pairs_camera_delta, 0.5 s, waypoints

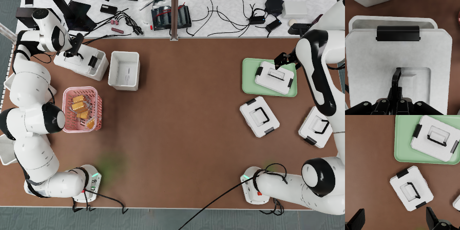R 514 -213 884, 1 27 96, 100 1 -1, 89. L -587 -373 1187, -4 21 98, -31 93 -21, 8. Camera 1302, 0 -19 -98

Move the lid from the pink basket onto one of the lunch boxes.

L: position x=+0 y=-13 z=+4 rotation rx=+0.5 ry=+2.0 rz=+1.5 grip=-8
